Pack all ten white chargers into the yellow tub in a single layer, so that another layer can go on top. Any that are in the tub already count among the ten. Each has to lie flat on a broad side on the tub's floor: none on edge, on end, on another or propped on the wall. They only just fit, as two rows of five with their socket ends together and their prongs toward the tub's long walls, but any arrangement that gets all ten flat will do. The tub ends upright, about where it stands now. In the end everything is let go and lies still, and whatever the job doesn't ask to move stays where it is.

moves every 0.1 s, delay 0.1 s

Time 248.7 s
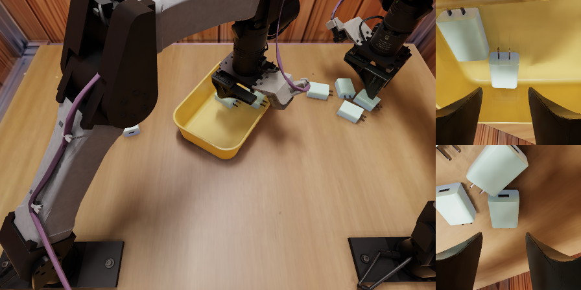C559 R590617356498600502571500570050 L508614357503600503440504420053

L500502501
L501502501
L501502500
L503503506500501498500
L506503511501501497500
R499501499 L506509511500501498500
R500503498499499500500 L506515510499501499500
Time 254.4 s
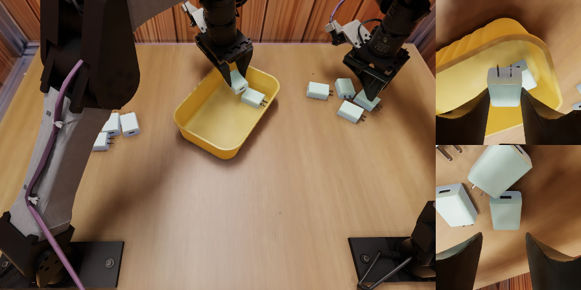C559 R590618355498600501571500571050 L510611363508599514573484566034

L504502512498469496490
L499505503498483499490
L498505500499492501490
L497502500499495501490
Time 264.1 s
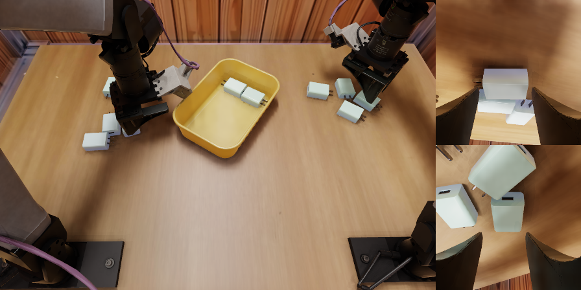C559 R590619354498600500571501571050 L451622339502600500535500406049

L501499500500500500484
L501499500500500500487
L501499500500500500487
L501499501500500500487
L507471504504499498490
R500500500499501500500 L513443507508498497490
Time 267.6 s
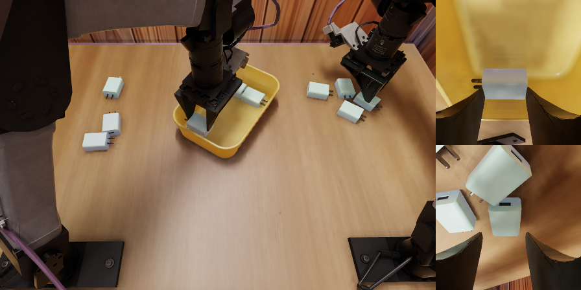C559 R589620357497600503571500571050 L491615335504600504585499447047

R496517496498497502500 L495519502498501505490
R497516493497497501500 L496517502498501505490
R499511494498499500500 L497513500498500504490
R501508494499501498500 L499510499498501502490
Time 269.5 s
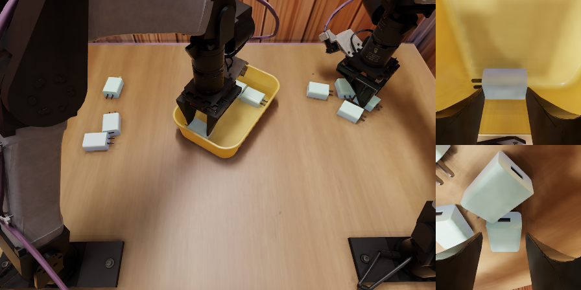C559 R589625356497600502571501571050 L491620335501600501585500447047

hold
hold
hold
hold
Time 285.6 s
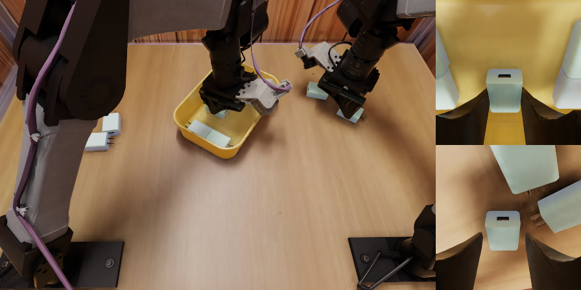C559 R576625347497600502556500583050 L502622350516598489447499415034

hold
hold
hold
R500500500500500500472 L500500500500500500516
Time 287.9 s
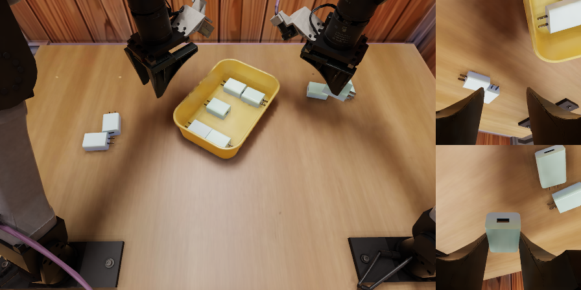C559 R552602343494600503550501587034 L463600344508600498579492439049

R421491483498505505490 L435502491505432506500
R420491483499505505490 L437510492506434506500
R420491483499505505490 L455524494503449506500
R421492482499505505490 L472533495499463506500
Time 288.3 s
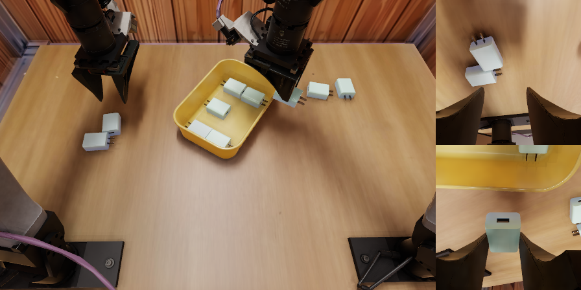C559 R526601337493600501548503587034 L441607341503600503600497502049

R427505486500505505490 L488524496499480504500
R432517489501505506490 L494515496499491501500
R460531491499505502490 L495506498500495501500
R482538493497505500490 L495500500501497501500
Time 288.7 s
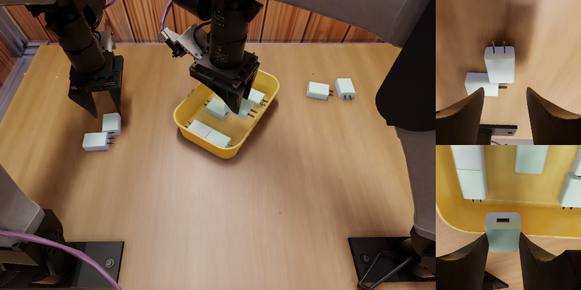C559 R503608333490600501548504587034 L439614340501600501599498517049

R499528496498505498490 L497498501
R505519499499504497490 L498498501
R504508502 L498498501
R503503503 L498498501
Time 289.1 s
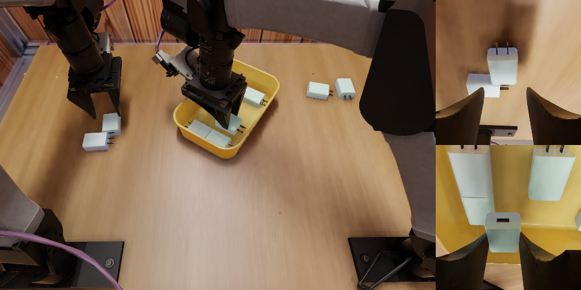C559 R503615331492600499551505586034 L439615340501600501599498517049

R502501503 L498497501
R502501503 L498497501
R502501503 L498497501
R502501503 L498497501
R502500503 L498497501
R502501502 L498497501
R502500503 L499497501
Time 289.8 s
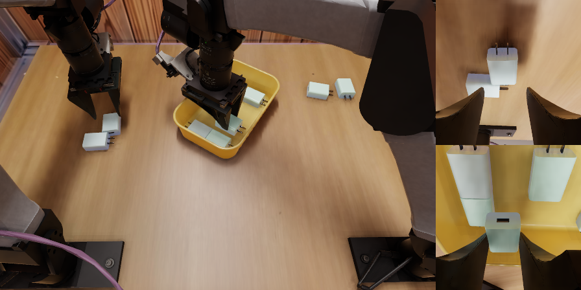C559 R503615331492600499551505586034 L439615340501600501598498518049

R502501502 L499497501
R502500503 L498497501
R502500503 L498498501
R502500503 L498497501
R504501507501503500490 L499505501501500504500
R505502512501504501490 L500512501501500506500
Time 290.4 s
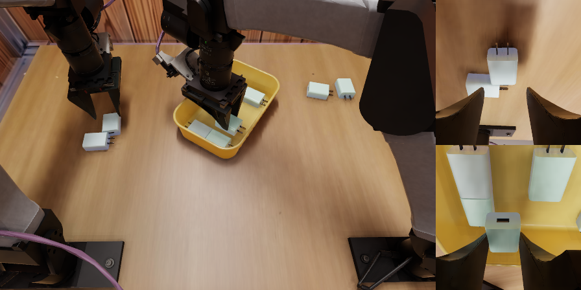C559 R503615331492600500551505586034 L439615340501600502598499519049

R504502510501503501490 L500518500500500505500
R505502509500503500490 L500522498498500504500
R505507506 L500520497498501503500
R504512505499502498490 L500516496497501503500
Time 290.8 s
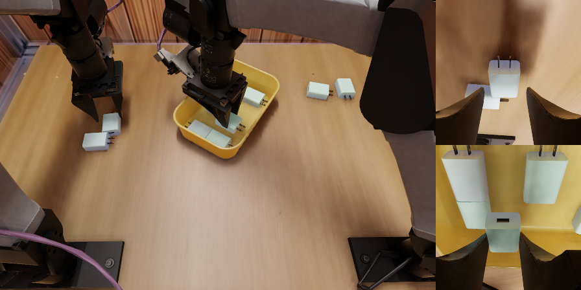C559 R503616333491600500552504585034 L438620341498600503598501520049

R504514504498502497490 L500509497498502501500
R504515504498502497490 L499505499499502500500
R503510505 L499504498
R502504505 L500504498
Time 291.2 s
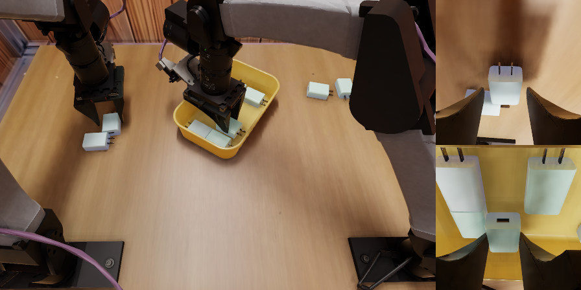C559 R504621332494600498552505585034 L438622340498600503598502520049

R499500503501501500490 L501504498499503500500
R497500499500500500490 L501503499499503500500
R498500499 L500503499
L501503499
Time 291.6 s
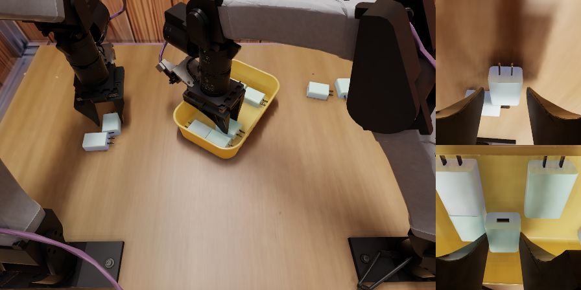C559 R503622333494600498553505585034 L438622340498600503598502520049

R499498501 L501503499
R499498501 L501503499
R499499501 L501503499
R499498502 L501503498
R499498502 L501503498
R499499502 L501502499
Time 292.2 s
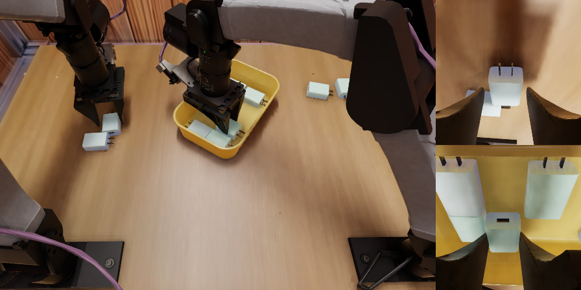C559 R503622333494600498553505585034 L438622340498600502598502519049

R499498502 L501502499
R499498502
R499498502
R499498502
R499498502
R499498502
R499498502
R499498502
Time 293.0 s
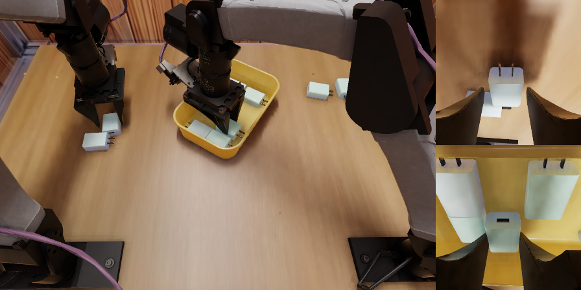C559 R503622333494600498553505585034 L438622340498600502598502518049

R499497502
R499497502
R499497502501500501514 L500500500500500499472
R499497502 L500500500500500499472
R499497501 L500500500500500500484
R499497501501500501491 L500500500500500500488
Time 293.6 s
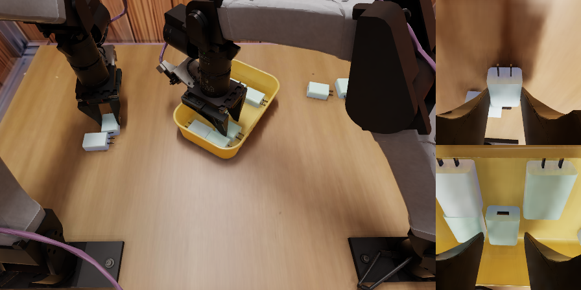C559 R504622333495600498553504585047 L438622340498600502598502518034

R499497501501500501491 L500500500500500500488
R499497501501500501494 L500500500500500500488
R499497501
R499497501
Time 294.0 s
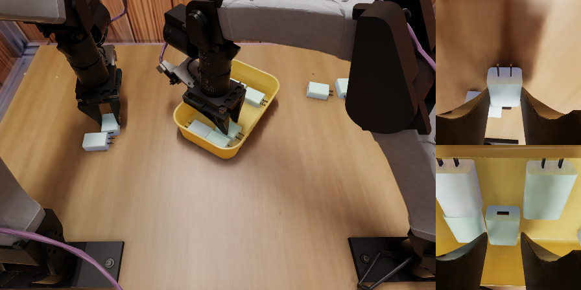C559 R503622333495600498553504585038 L438622340498600502598502518034

R499497501
R496478504503500503500
R493459506506500506500
R500446512506499507500
R510440515505498506500
R529437520505494505512 L506474505504499499490
R544437529507491505512 L511448510508499499490
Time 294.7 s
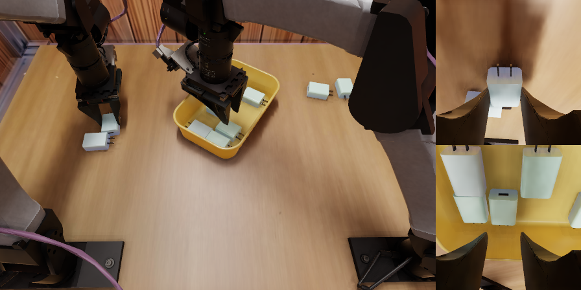C559 R505610335493600500551504586043 L438622339498600501598502518034

R562452533505488502507 L524428512509490498490
R570467532504486500500 L536416516513481497490
R573481533504484498500 L554435513510471497490
R572491534504482498500 L566459509504465496490
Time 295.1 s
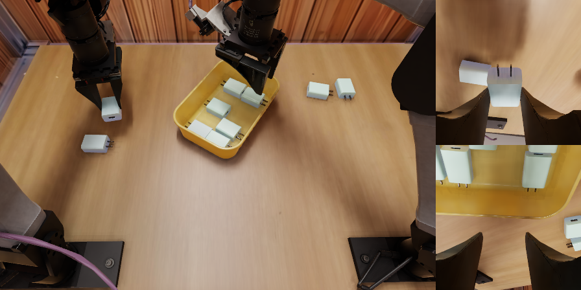C559 R527599346492600502545502589050 L447603341498600504596501528034

R570497535504481498500 L575477507502460495490
R569499536504480498500 L579486507501457495490
R565506532504481498500 L580489506501456495490
R560514530504482498500 L581489507501456494490
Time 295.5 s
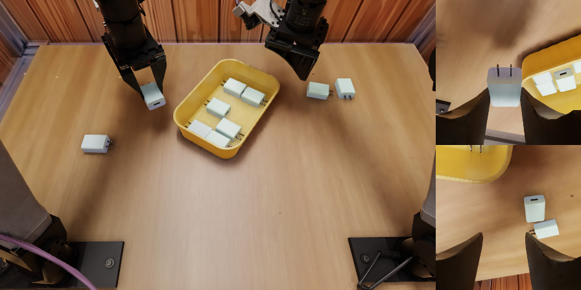C559 R549603358494600503534499594050 L472600341499600504582499557034

R544529519500485498500 L571506506500459495490
R530540511496487497500 L560524503499462497490
R511533501496491498500 L539532504499472498490
R500526495495494498500 L521533503499481499490
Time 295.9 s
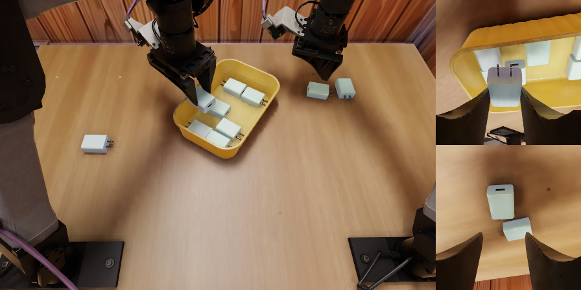C559 R560613364495600504523497597050 L494606342501600504560496580034

R499516494496497499500 L502524502498489500490
R500509497498498500500 L494515503499494500490
R500507497 L494506502499496500490
R500506496497498499500 L495501503500497500490
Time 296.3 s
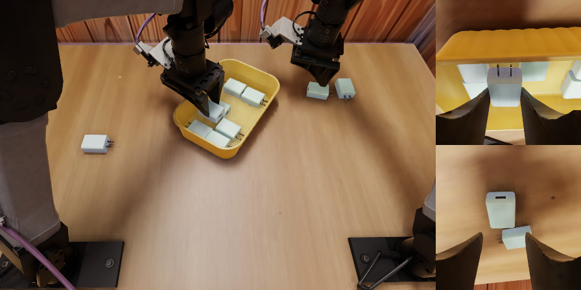C559 R561615363496600502523499597050 L494614342500600503554498584034

R500506497498498499500 L498498502
R500505497 L498498502
R500505497498498500500 L498498502
R500505497498498500500 L498498502
R500505497498498500500 L498498502
R500505497498498500500 L498498501
R500505497498498500500 L499499501
R499505497 L499498501
R499504498 L499498501
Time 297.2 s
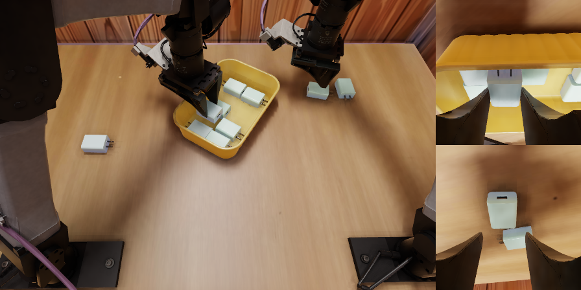C559 R561616363496600501522499598050 L494614342500600503553498585034

R499503498 L499498501
R499502499 L499498501
R499502499 L499498501
R499502499 L499498501
R499502499 L500498501
R499502499
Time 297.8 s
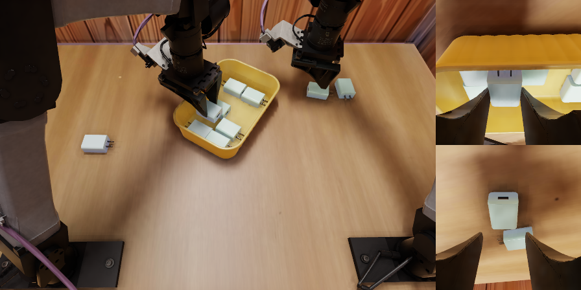C559 R561616363497600501521500598050 L494614342500600503553498585034

R499502499
R499502499
R499501499
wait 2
R497508499499500502500 L498503501500500502490
R495515499498500503500 L496507502500500503490
R496521498498500503500 L496512502500500504490
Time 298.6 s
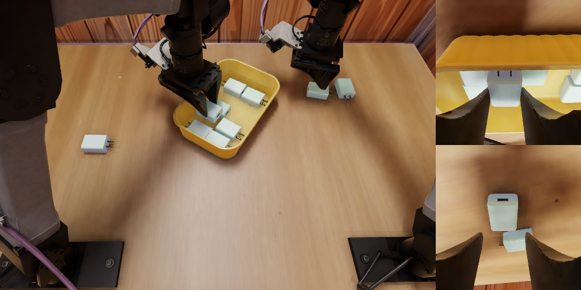C559 R560618363495600501521500598050 L494614342500600503552498585034

R497522498 L496516502499500504490
R499517497 L499517499498502504490
R499511498 L503516495498503504490
R501505500499500499500 L501512497498502503490
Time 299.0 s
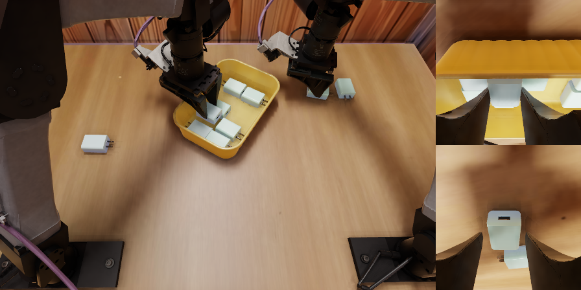C559 R560624362494600500521501598050 L493617342498600501552500585034

R503502501500500498500 L499508500498500501490
R503501501 L499506501
R503500501 L500505500
R503500501 L501505500
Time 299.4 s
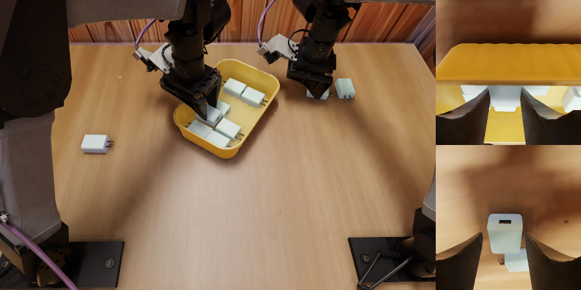C559 R560625362495600500521501598050 L493617342498600501552501585034

R503500501 L501505500
R503499501 L501505500
R503499501 L501505500
R502499501 L501504500
R502499501 L501503500
R502499501 L501502500
R502499501 L501502500
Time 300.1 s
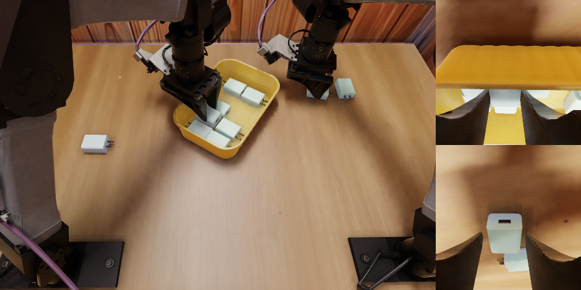C559 R560625362495600500521501598050 L493618342497600500552501585034

L501502500
L501502500
L501502500
hold
hold
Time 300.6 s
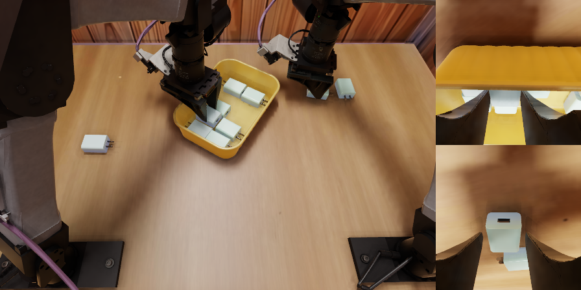C559 R561625362496600500521501598050 L493618342497600500552502585034

hold
hold
hold
R500500500500501500472 L501499501501500500514
R500500500500500500472
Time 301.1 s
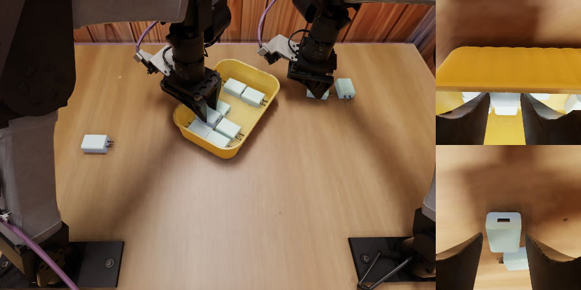C559 R561625362496600500521501598037 L493619342497600499552502585036

R500500500500500500484
R500500500500501500488 L501499501501500500491
R500500500500501500488 L501499501501500500491
R500500500500501500488 L500499501500500500494
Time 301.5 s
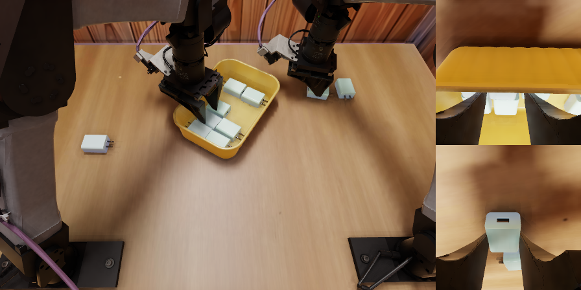C559 R561625362496600500521501598034 L493619342497600500552502585038

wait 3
L506481502504501497500
L512462504507502495500
L502450504507506496500
L491441502506509496500
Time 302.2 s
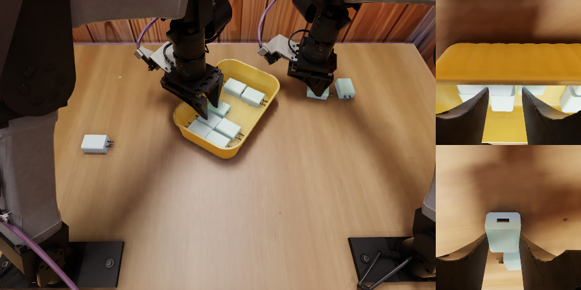C559 R561625362496600500521501598034 L494614343498600501553500585038

L475441496506528498511
L464445492507545499511
L453461485504558501507
L447475478502565502500
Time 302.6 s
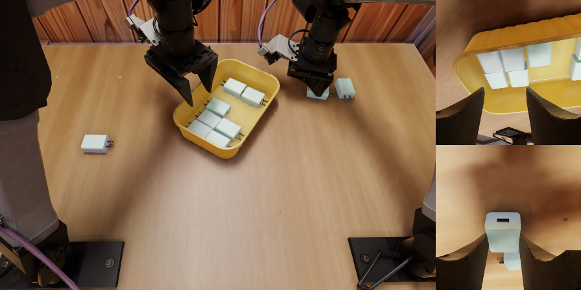C559 R561625362496600500521501598034 L485600341500600504578498563048

R497472505504500502490 L447484479503569503500
R494445509508500503490 L446490479503571504500
R484427506509503504490 L447492481503572503500
R475418501510506504490 L447493483503572503500
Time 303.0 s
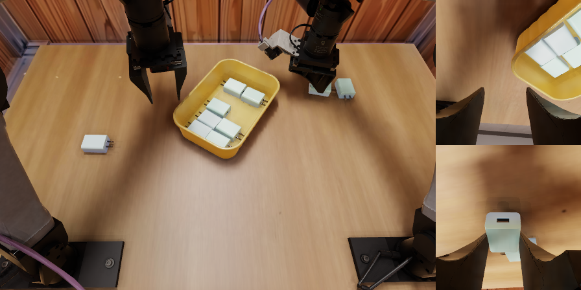C559 R560617363497600499523502597034 L469598336500600504600500502048

R457436491508510503490 L448496485503572503500
R443458485505513502490 L449498486504572503500
R435475479503515502490 L448502486504572503500
R432487478503518502490 L448504487503572504500
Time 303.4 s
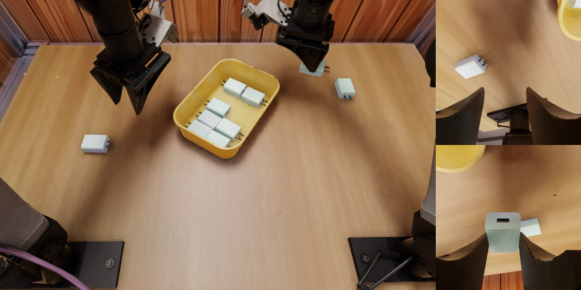C559 R544600359495600505530497595034 L454598331502600505579502439048

R433497477502519502490 L448512488503572504500
R434499476501520502490 L450520489503572504500
R443515479501518501490 L463526492502559504500
R452532482501517500490 L478528495501546503500
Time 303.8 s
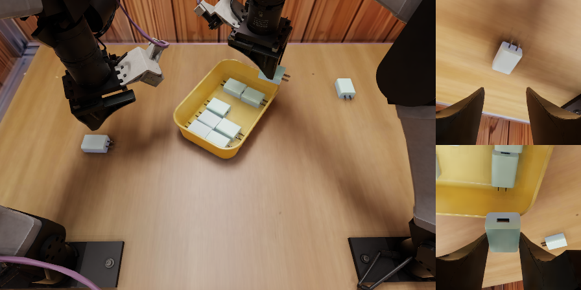C559 R521602351495600506544497590034 L438605328502600505526504404048

R472538489500512499490 L489528496498531502500
R489539492499508498490 L491526492494519502500
R499528495499505498490 L494516494495511501500
R502517497499503499490 L496511494496506500500
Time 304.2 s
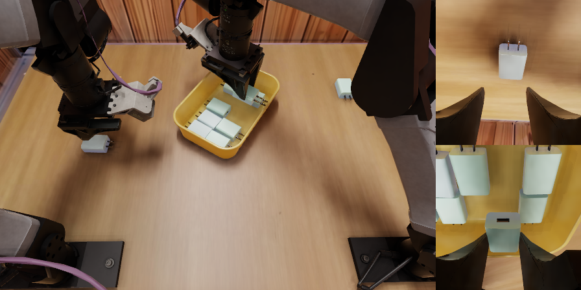C559 R513614349496600506552497585034 L436612328502600502502502400048

R501507498 L497506495498503500500
R501503498 L498505495
R501501498 L498505494
L498505494
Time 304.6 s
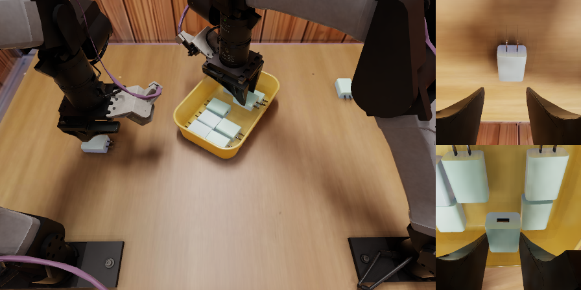C559 R513616348496600506553497585034 L435613328502600501500501400048

L498505494
L498505494
L498505494
R500497500 L499503496
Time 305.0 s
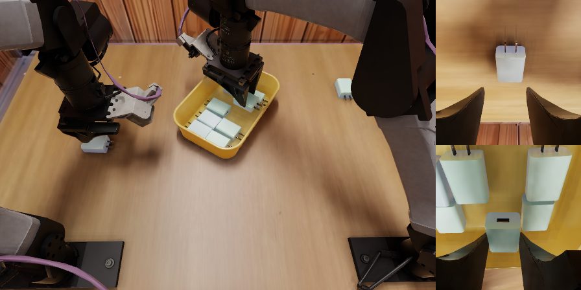C559 R514617348497600505553497585034 L435613327502600501499501400048

R499496501 L499502497
R499496501 L499502497
R499496501 L499502497
R499496501 L499502497
R499496501 L499502497
R499496501 L500501498
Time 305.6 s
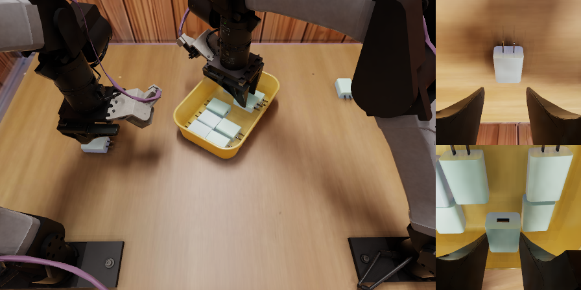C559 R514617348497600505553497585034 L435614326501600500499500400048

R499496501
R499496501
R499496501
R498497507500499503490 L501507499
R497497513498498507490 L501514498
R496501512498497506490 L501519497
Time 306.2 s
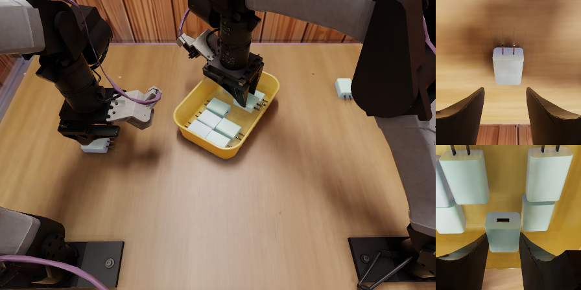C559 R513616349495600506553498585034 L435616327502600501499501400048

R498509510497498503490 L501521497498501499500
R502514504495498500490 L501518496
R503515500495498498490 L501513495497501499500
R504513501495498498490 L501507498
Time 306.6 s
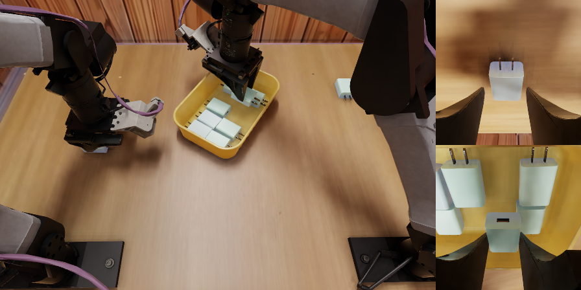C559 R512616351492600506552499585034 L435622326502600500499500400048

R505512503496499499490 L502504500500500499500
R504511505496499500490 L502502500
R505511504497499500490 L502501499
R503515500497499498490
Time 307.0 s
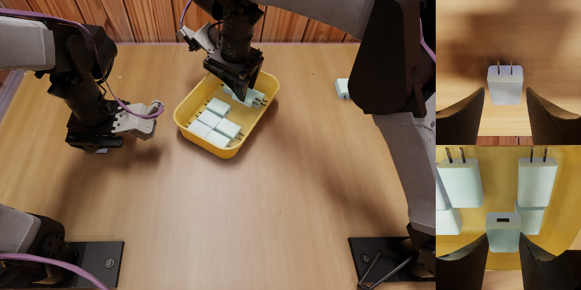C559 R513616352492600505552500585034 L435622326502600500499500400048

R502520493496500496490
R502519493496500496490
R504519495496500496490
R503516496497500496490
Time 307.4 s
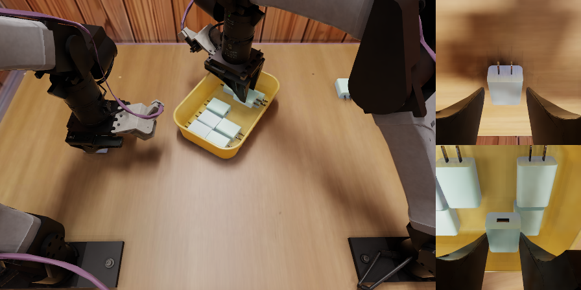C559 R513617351493600505552500585034 L435622326502600500499500400048

R503516496497500496490
R503516496496500497490
R503516496496500497490
R503516496496500497490
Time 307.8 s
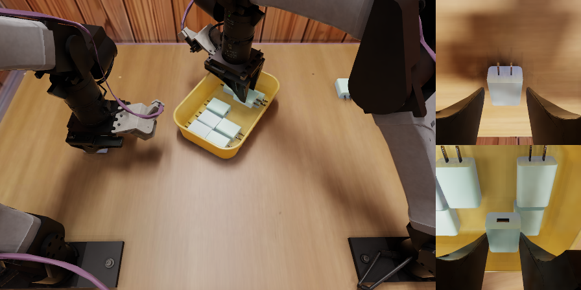C559 R513617351493600505553500585034 L435622326502600500499500400048

R503516496497500496490
R503516496497500496490
R503516496497500497490
R503516496496500497490
R503516496496499497490
R502514497497499497490
R502514497497499497490
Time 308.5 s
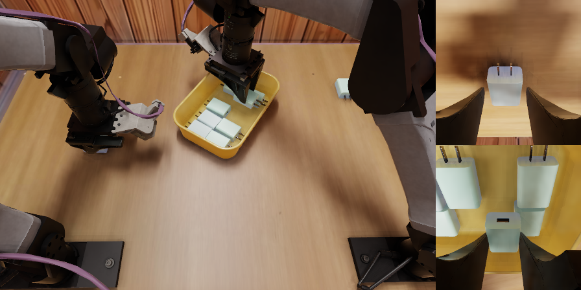C559 R514617351493600504553500585034 L435622326502600500499500400048

R502514497497500497490
R502514497497499497490
R502514497497499497490
R502514497497499497490
R502514497497499497490
R502514497497499497490
R502513497497500497490
R502509498498500498490
R501504498
